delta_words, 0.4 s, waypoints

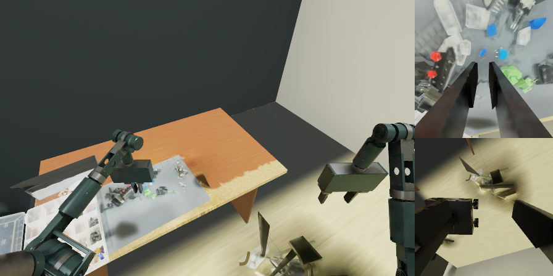R 424 585 363, 1 100 -1, 100 -1 3, 80. L -290 708 483, 0 100 -3, 100 0 2, 14. Base. Camera 725, 0 66 75, 100 0 0

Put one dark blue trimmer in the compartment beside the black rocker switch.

R right 0 tipaway 0 L left 5 down 5 away 8 tipleft 1 close 1
